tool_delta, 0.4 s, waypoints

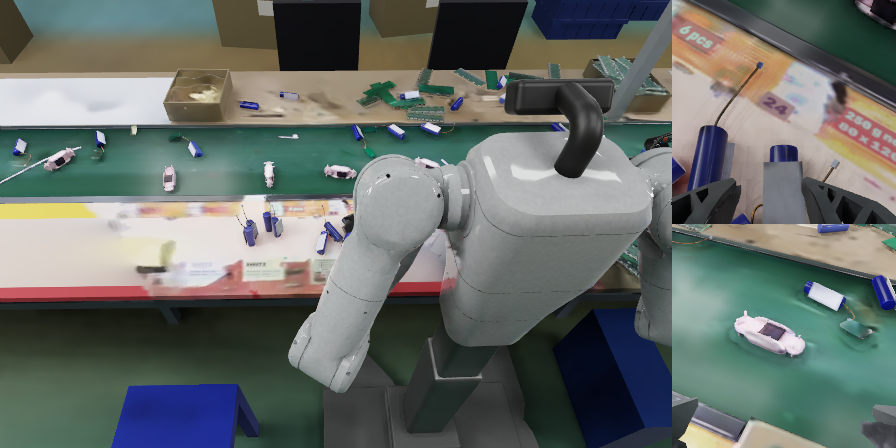R 699 738 783, -29 57 77, 93 -2 37, 79. L 46 823 685, -40 74 55, 81 -1 59, 28. Camera 886, 0 78 63, 100 0 0

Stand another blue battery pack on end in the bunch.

L492505504501499500499
